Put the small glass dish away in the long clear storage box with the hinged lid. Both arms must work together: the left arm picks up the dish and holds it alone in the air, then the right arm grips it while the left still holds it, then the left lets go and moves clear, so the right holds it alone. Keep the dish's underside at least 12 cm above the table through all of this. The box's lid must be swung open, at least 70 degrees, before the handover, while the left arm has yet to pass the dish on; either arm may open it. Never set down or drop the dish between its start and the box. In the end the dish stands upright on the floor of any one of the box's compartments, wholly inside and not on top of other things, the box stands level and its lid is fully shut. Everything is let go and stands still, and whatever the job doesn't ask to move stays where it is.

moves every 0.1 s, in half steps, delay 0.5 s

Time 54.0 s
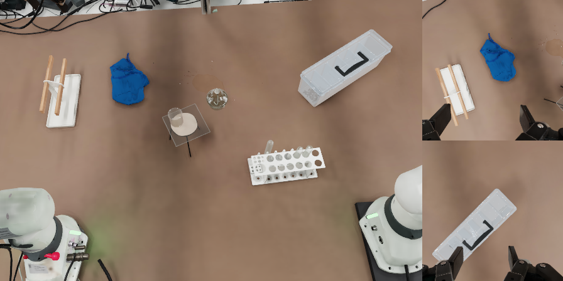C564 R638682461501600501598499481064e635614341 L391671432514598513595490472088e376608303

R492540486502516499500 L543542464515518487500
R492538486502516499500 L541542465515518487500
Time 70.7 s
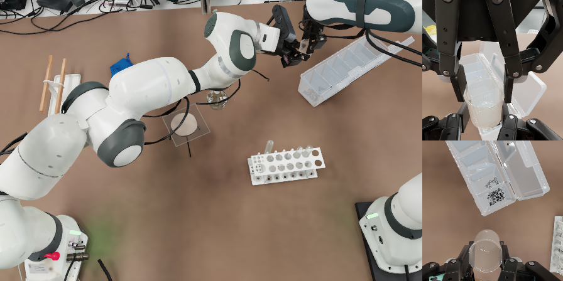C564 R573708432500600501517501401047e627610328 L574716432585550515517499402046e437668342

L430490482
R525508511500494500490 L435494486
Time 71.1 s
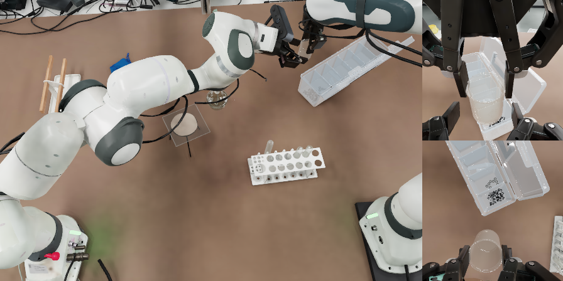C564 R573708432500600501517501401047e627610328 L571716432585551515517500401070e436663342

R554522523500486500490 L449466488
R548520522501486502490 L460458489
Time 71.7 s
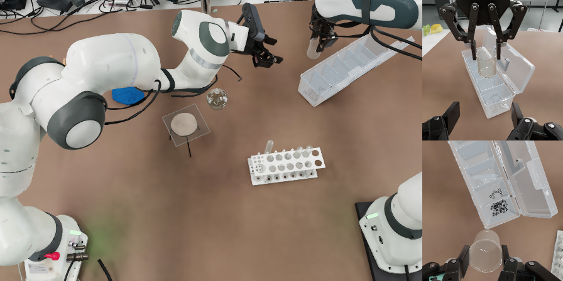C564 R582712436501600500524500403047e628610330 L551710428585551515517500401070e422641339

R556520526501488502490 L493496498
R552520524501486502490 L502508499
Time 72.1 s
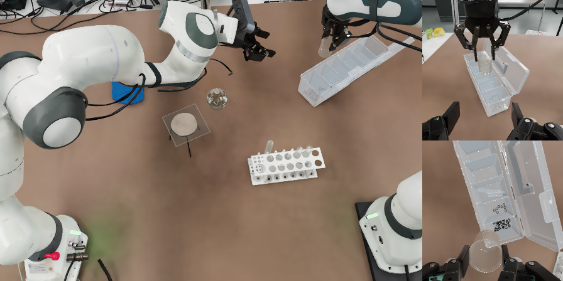C564 R594716441501600500533500406047e629611332 L544700427585550515517500401070e416632336

R550526525500488500490
R549530523500490503490
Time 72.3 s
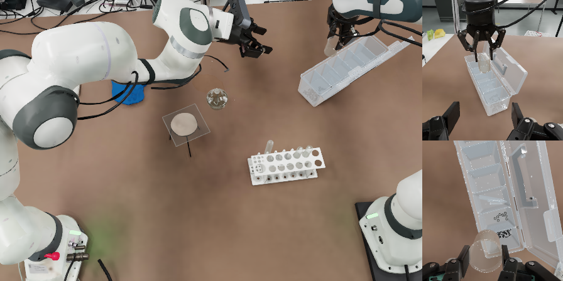C564 R600718444501600500537500407047e630612334 L542697426585550514517500401070e414630335

R546534523500490503490
R539536519500490500490
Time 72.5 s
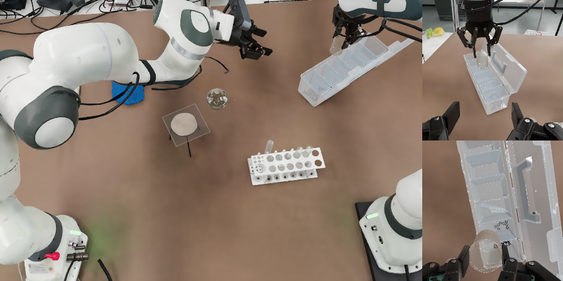C564 R606721446501600501542500409047e630612336 L542698426585551514517500401070e414631335

R531532515500492500490
R521526512
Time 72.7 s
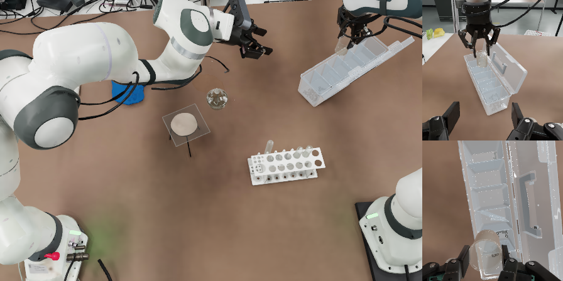C564 R611723449501600501546500411047e631613338 L542698426585551514517500401070e414630335

R513512508
R509510506501498502490
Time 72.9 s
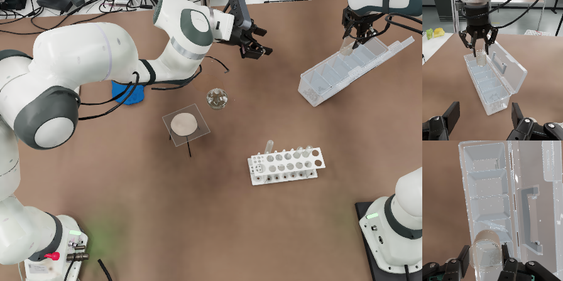C564 R617727451500600500550500413047e631614341 L542698426585551514517500401070e414631335

R508512504500496500490
R514516505
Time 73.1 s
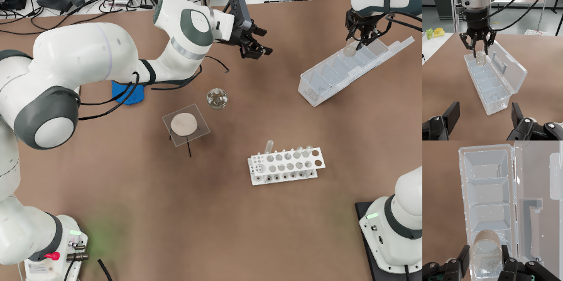C564 R621731453500600500553500415047e632615344 L542698426585551514517500401070e414631335

R512514506500498500490
R509508506
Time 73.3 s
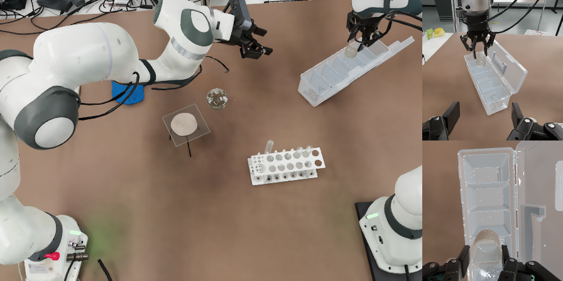C564 R623733454500600500553500415047e632616345 L542698426585551514517500401070e414631335

R508510504501498502490
R508512504
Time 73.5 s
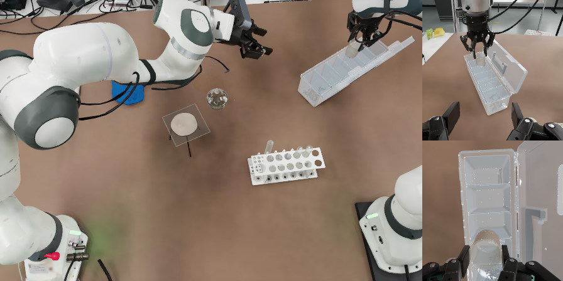C564 R624734454500600500554500416047e632616346 L542698426585551515517500401070e414631335

R507510502500498500490
R503504500
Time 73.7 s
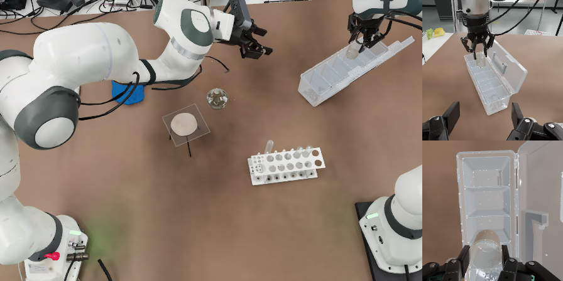C564 R625736455500600500555500416047e632617347 L542698426585551515517500401070e414631335

hold
hold
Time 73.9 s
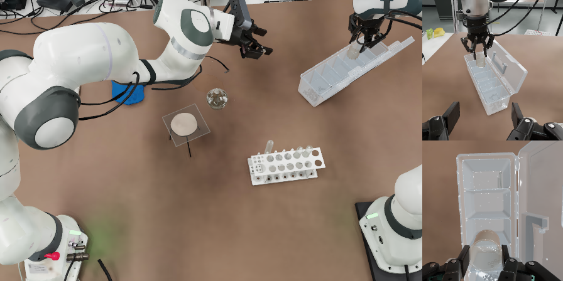C564 R626736455500600500556500417047e632617348 L542698426585551515517500401070e414631335

hold
R500514500
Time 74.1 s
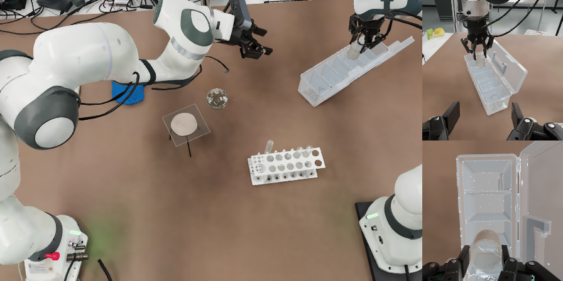C564 R627738456500600500556500417047e632618349 L542698426585551515517500401070e414631335

R502530499502498499490
R503548500
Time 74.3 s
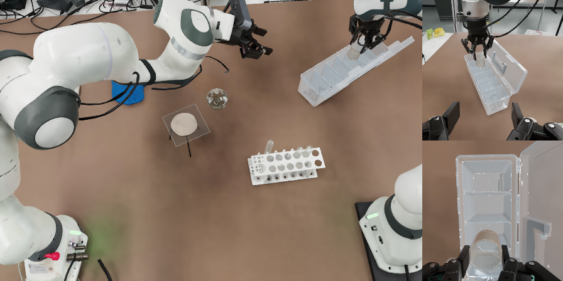C564 R627738456500600500556500417047e632618349 L542698426585551515517500401070e414631335

R501552502
R501550502
R498550501
R498530501
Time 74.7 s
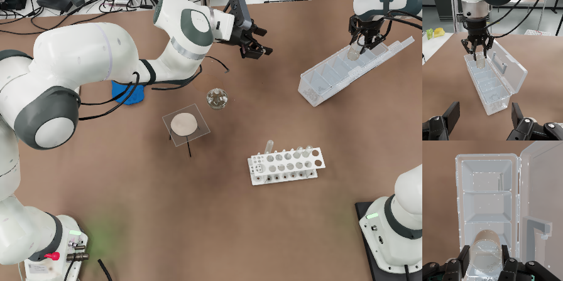C564 R627740456500600500557500418047e632618349 L542698426585551515517500401070e414631335

R498526501
R498524501
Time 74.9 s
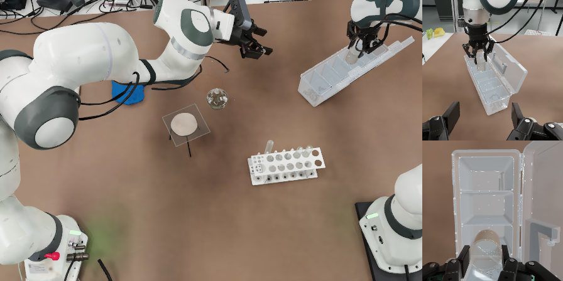C564 R627745456501600500557500418047e632619352 L542698426585551515517500401070e414631335

R500532500
R498522501
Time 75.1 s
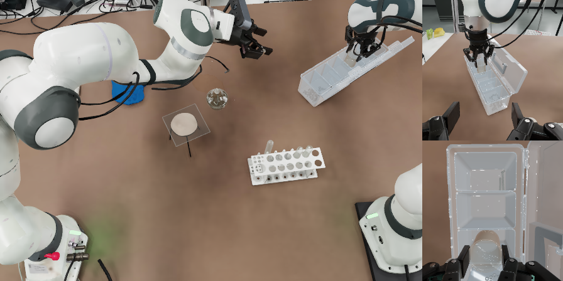C564 R627750456501600500557500418047e632621354 L542698426585551515517500401070e414631335

R498512501
R498512501
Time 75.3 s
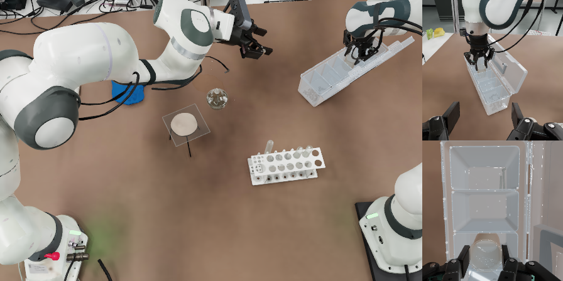C564 R627754456501600501557500418047e631622356 L542698426585551515517500401070e414631335

R500518500
R498518501
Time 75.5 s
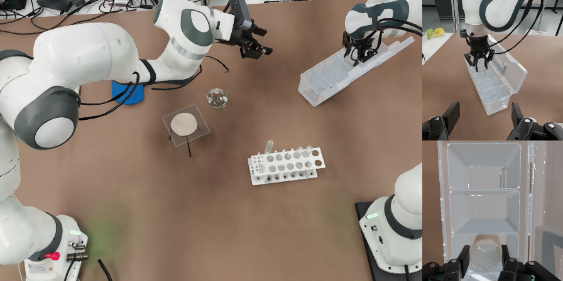C564 R627756456501600500557500418047e631623357 L542698426585551515517500401070e414631335

R498514501
R498512501
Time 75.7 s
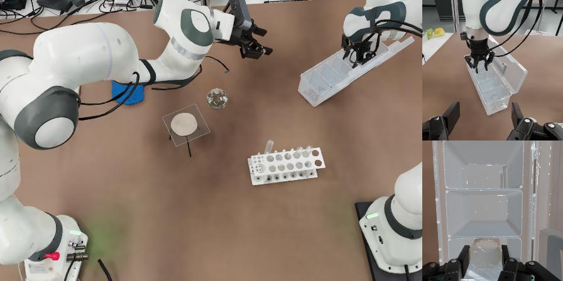C564 R627759456501600501557500418047e631624358 L542698426585551515517500401070e414631335

R498512501
R498506501
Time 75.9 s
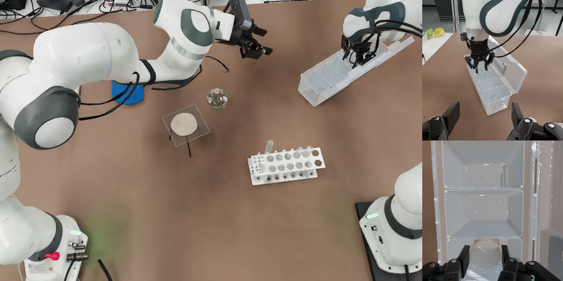C564 R627760456501600501557500418047e631624359 L542698426585551515517500401070e414631335

hold
hold
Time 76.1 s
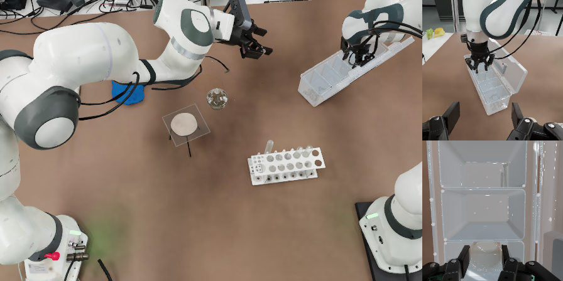C564 R627761456501600501557500418047e631625360 L542698426585551515517500401070e414631335

hold
hold
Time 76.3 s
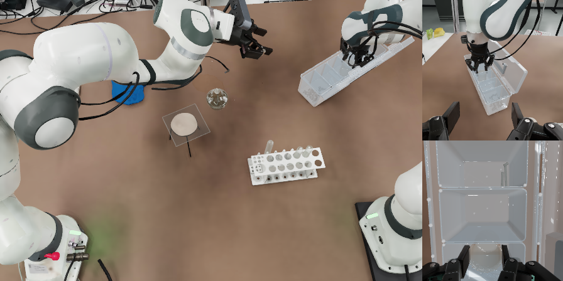C564 R627763456501600501557500418047e631626360 L542698426585551515517500401070e414631335

hold
R499500498500502503514
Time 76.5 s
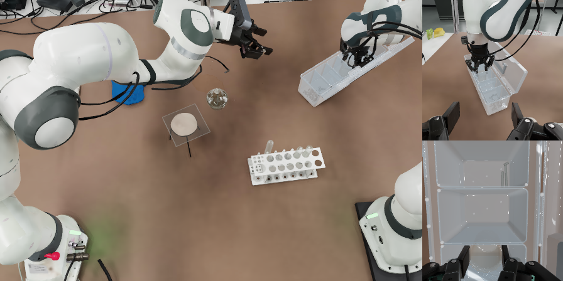C564 R627763456501600501557500418047e630626361 L542698426585551515517500401070e414631335

R499498498500502503505
R502498499500500500505
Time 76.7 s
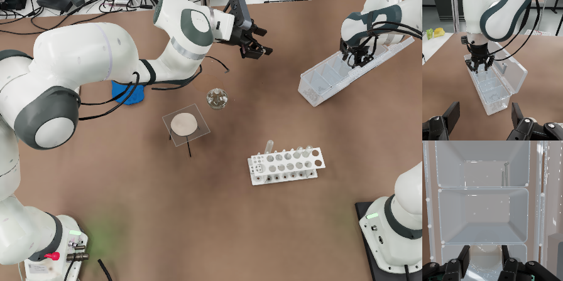C564 R627763456501600501557500418047e630626361 L542698426585551515517500401070e414631335

hold
R500466497
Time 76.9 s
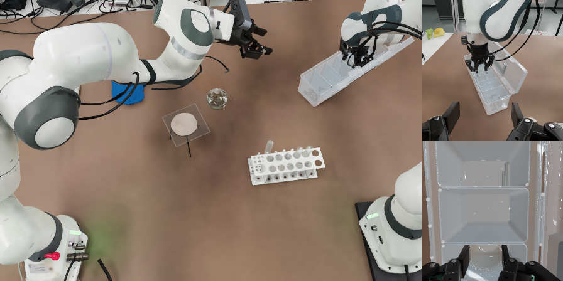C564 R627763456501600501557500418047e631626361 L542698426585551515517500401070e414631335

R502430499
R504404495498500501460
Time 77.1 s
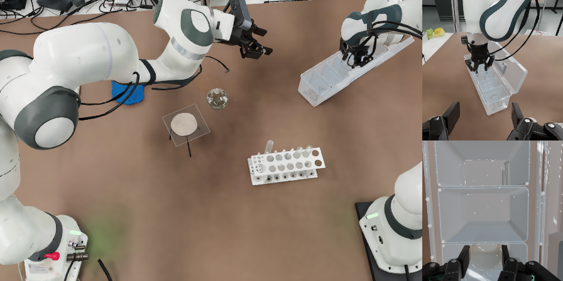C564 R627763456500600501557501418050e631626361 L542698426585551515517500401070e414631335

R504412492498500501460
R516422478500500500460
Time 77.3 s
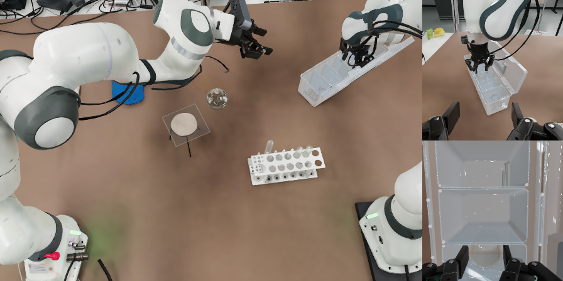C564 R627763456500600501557501418051e631626360 L542698426585551515517500401070e414631335

R527416463500500500462
R533410451499500498472
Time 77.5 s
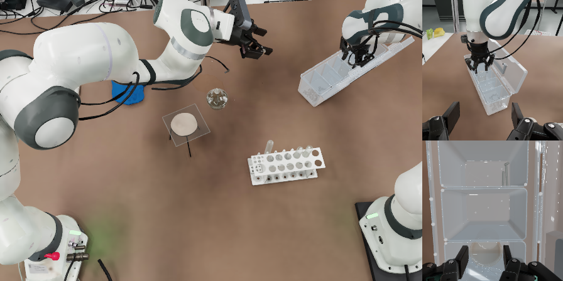C564 R627759456500600501557501418051e631624358 L542698426585551515517500401070e414631335

R532412452500500500482
R529434454500500500493
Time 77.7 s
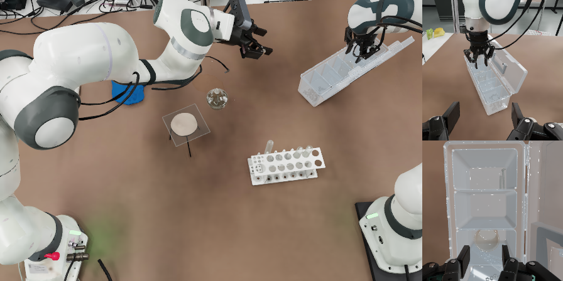C564 R627748455499600501557501418042e632620353 L542698426585551515517500401070e414631335

R529450452
R530474446
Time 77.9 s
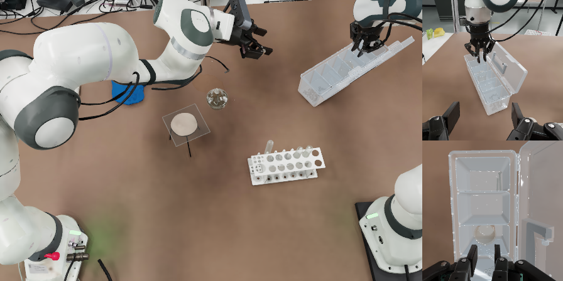C564 R629740453499600501557501418022e633617347 L542698426585551515517500401070e414631335

R529488442
R530500436
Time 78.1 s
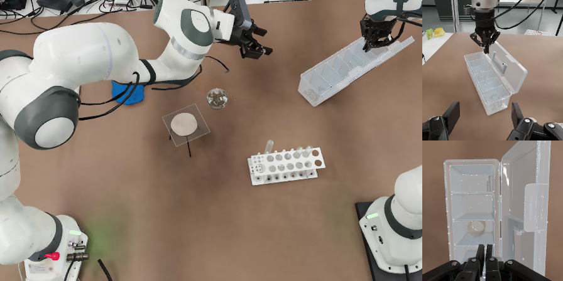C564 R632730448499600501557501418004e635613339 L542698426585551515517500401070e414631335

R530502439
R521526455
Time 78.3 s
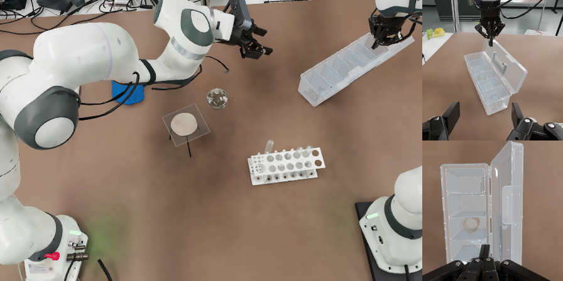C564 R635723443499600501557501418000e636611332 L542698426585551515517500401070e414631335

R514548472
R502566496
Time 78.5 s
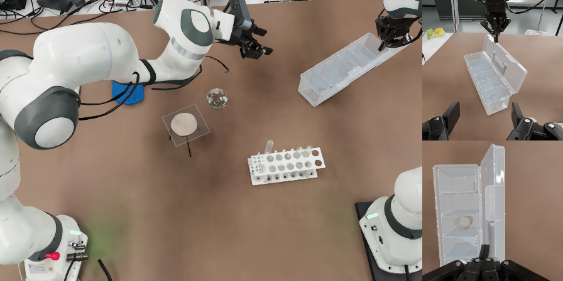C564 R638721439499600501557501418000e637609327 L542698426585551515517500401070e414631335

R497566510
R484528529
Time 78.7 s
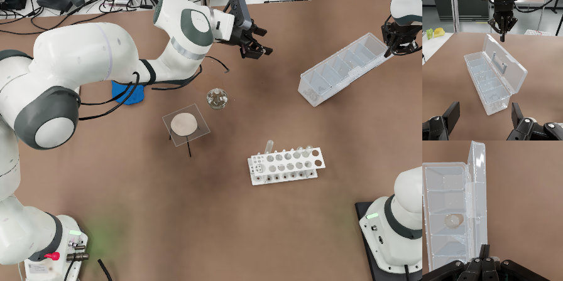C564 R641721431499600500557501418000e638608320 L542698426585551515517500401070e414631335

R472496543
R467474549
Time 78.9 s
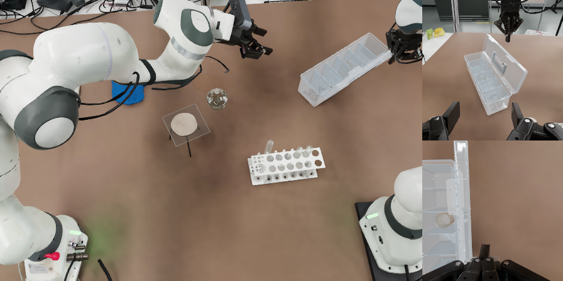C564 R643724426499600500557501418000e639608317 L542698426585551515517500401070e414631335

R470482547
R468492548
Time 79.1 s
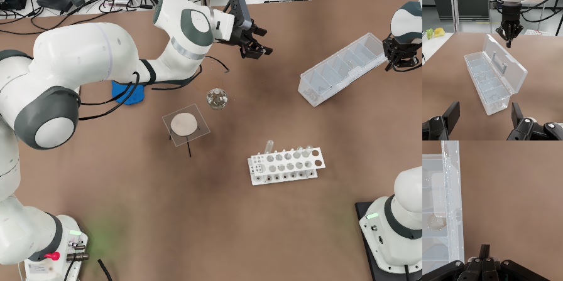C564 R644729425499600500557501418000e638608318 L542698426585551515517500401070e414631335

R467492549
R468498548
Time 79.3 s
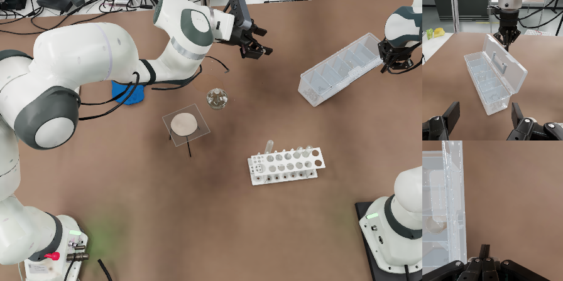C564 R642733429500600501557501418000e638609324 L542698426585551515517500401070e414631335

R468504548
R470514547
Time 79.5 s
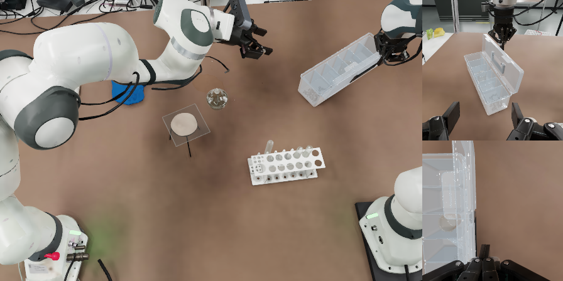C564 R638731433500600501557501418000e637609326 L542698426585551515517500401070e414631335

R469518545
R472526543
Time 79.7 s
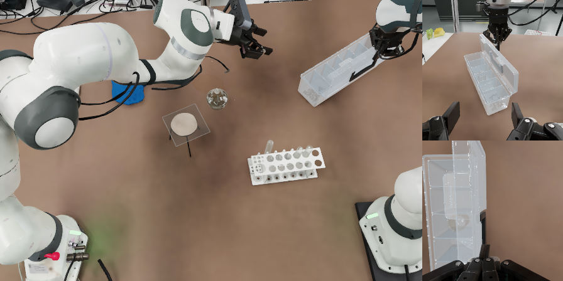C564 R636730437500600501557501418000e636610329 L542698426585551515517500401070e414631335

R473530542
R475538538
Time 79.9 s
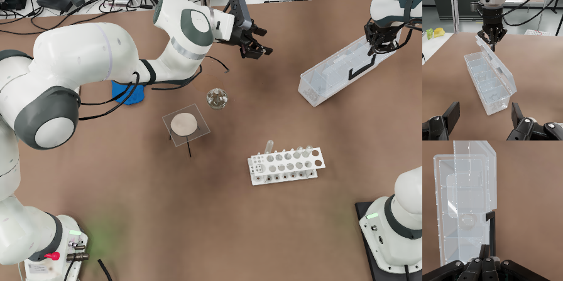C564 R632730443500600501557501418000e635611334 L542698426585551515517500401070e414631335

R478542534
R486544522
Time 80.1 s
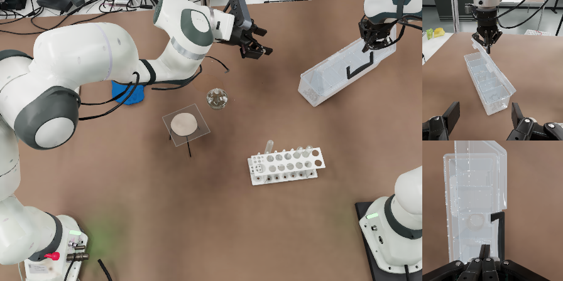C564 R629731448500600501557501418000e634613339 L542698426585551515517500401070e414631335

R493544515
R498536507
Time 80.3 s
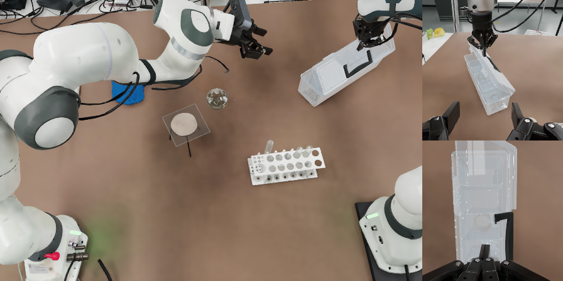C564 R626734452500600501557501418000e633615344 L542698426585551515517500401070e414631335

R498530504
R498514501
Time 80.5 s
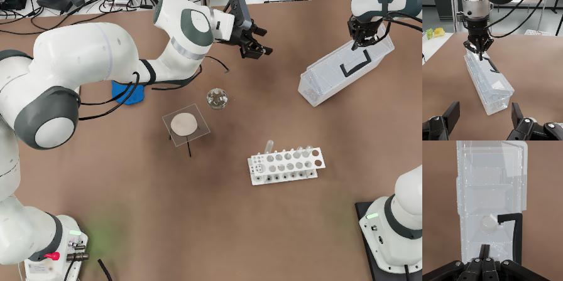C564 R624737454500600501557501418000e632617347 L542698426585551515517500401070e414631335

R498500501
R498468501500500500540
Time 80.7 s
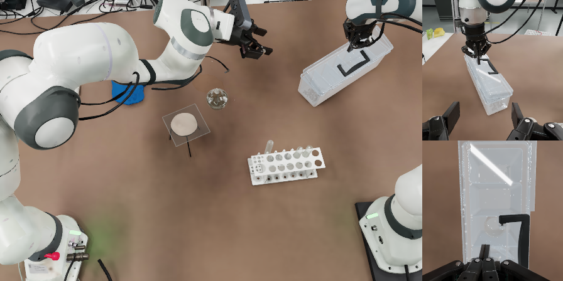C564 R622743457500600500557501418000e631619352 L542698426585551515517500401070e414631335

R498438501500500500540
R500408490500500500540
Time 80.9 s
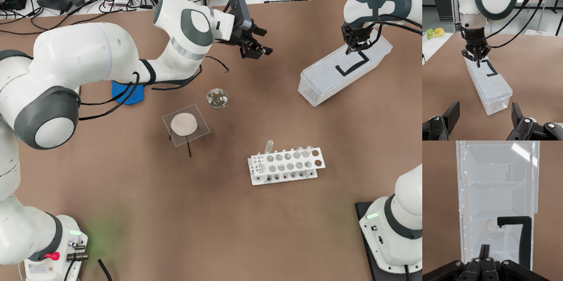C564 R622747457500600500557501418000e630621354 L542698426585551515517500401070e414631335

R501400482500502500540
R502444486499502498540
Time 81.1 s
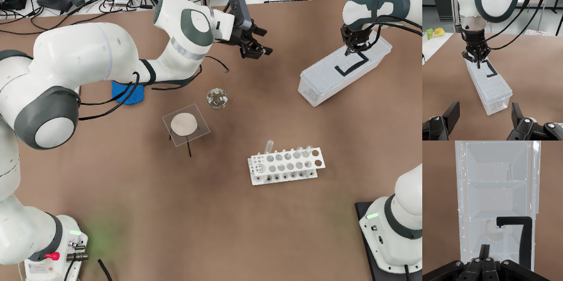C564 R622748457500600500557501418000e630621354 L542698426585551515517500401070e414631335

R502486496499500498540
R501516504500500500540
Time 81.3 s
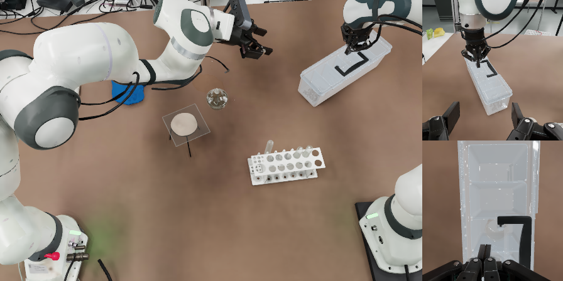C564 R622744458499600501557501418008e631620352 L542698426585551515517500401070e414631335

R501506504500500500537
R500494500500500500528
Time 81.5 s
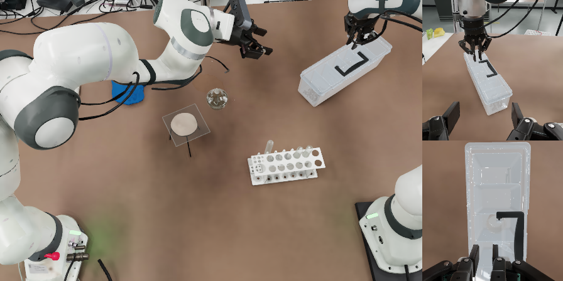C564 R622736457499600501557501418022e631618349 L542698426585551515517500401070e414631335

R500496500500500500518
R501500502500500500509
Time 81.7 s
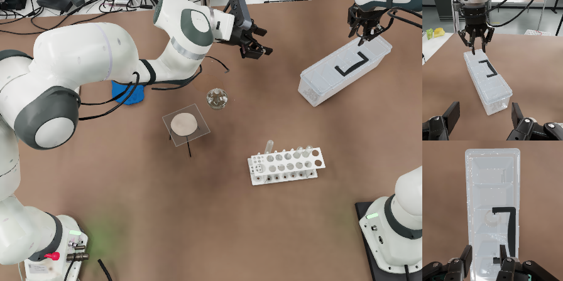C564 R622727455499600501556501417041e632615343 L542698426585551515517500401070e414631335

hold
hold
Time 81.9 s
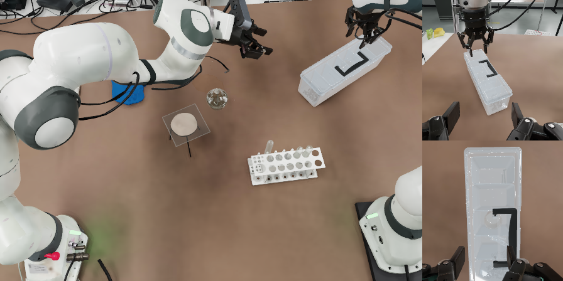C564 R622730455500600501556501417065e632616345 L542698426585551515517500401070e414631335

hold
hold
